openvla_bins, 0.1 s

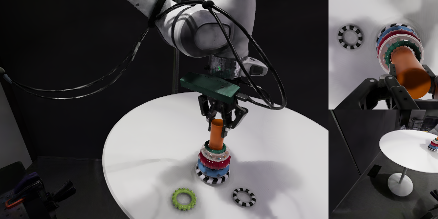R 151 59 596, 1 88 48, -69 -34 63, 40. Camera 506, -1 -87 -49

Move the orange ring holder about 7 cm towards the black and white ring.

129 128 127 128 128 128 23
